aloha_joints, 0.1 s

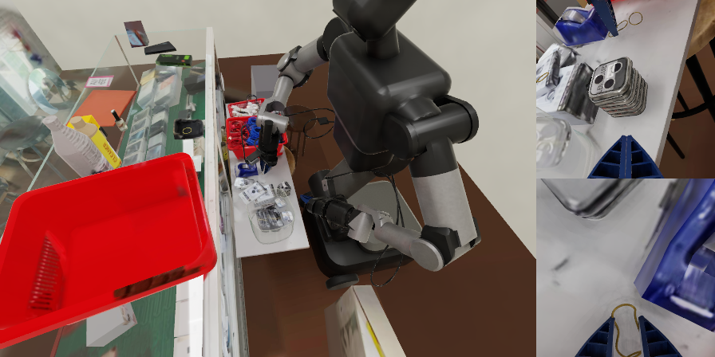R joints -30 -46 57 -105 -36 69 -55, 287 -170 19, 16 7 -99, 42 -91 0, 17. L joints 3 53 -68 -103 -124 18 -16, 166 45 65, 48 -76 -44, -85 -27 -45, 0. Camera 424 535 938, -13 -57 -81, -98 22 0
[0.061, 0.917, -1.194, -1.803, -2.162, 0.311, -0.288, 0.00, -0.515, -0.803, 1.002, -1.825, -0.634, 1.211, -0.953, 0.17]

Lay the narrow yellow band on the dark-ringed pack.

[0.061, 0.917, -1.194, -1.803, -2.162, 0.311, -0.288, 0.00, -0.535, -0.793, 0.998, -1.945, -0.619, 1.325, -0.874, 0.00]
